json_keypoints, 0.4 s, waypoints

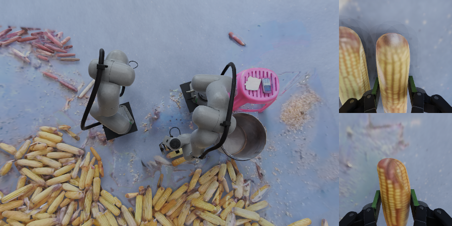R -383 -194 90, 1 0 -100, -32 95 0, 47. L 267 -1 16, -1 1 -100, -100 -7 1, 45. Camera 307 -56 1672, -18 6 -98, 32 95 0
{"right": {"points": [-384.1, -194.7, 210.2, -372.6, -226.2, 90.2, -393.9, -162.8, 90.2]}, "left": {"points": [267.6, -2.2, 135.9, 234.5, -3.4, 16.1, 299.2, 1.2, 15.8]}}

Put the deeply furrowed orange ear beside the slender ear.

{"right": {"points": [-384.0, -194.7, 210.2, -378.9, -207.1, 90.3, -387.3, -182.0, 90.2]}, "left": {"points": [269.1, -2.2, 133.9, 256.7, -2.5, 13.9, 281.2, -0.9, 13.9]}}
